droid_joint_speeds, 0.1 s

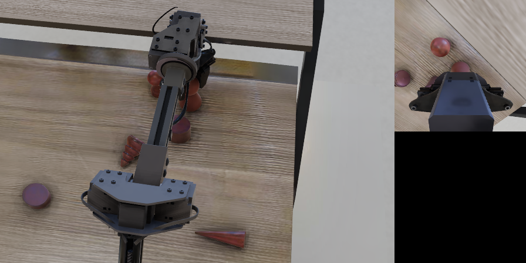R joints -4 48 -40 2 81 -47, 468 -36 59, 2 0 -100, 67 -74 1, 29. Camera 65 -83 745, 43 4 -90, 8 -100 0

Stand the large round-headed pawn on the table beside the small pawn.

[0.00, -0.24, 0.46, 0.01, -0.43, 0.02, 0.58]
